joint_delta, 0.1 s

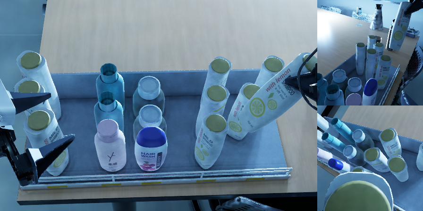R joints -12 100 127 -87 -42 -22, 375 -256 351, 45 58 -68, 47 -80 -37, 37. L joints -6 65 59 -8 52 11, 309 135 335, 51 -85 -14, -86 -52 3, 85. Camera 5 1 872, 52 -4 -85, -1 -100 4

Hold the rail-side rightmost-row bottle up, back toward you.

R511464454554415629463 L489545514549566498500
